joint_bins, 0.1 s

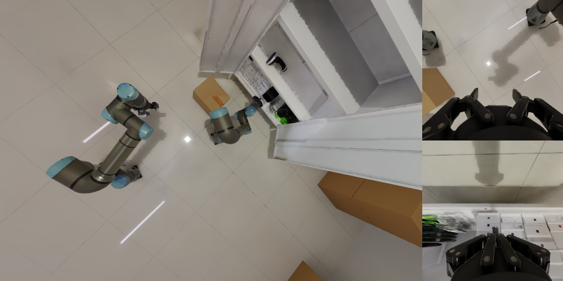R joints -1 -102 146 -191 -73 -11, 202 -941 261, 28 -80 -53, 94 33 0, 0. L joints 29 -74 61 -78 -90 -47, 405 7 398, 0 0 -100, 24 97 0, 88. Camera 100 -156 1301, -8 -17 -98, -38 -90 19

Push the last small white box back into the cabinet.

123 129 129 124 132 126 1 128 128 128 128 128 128 255
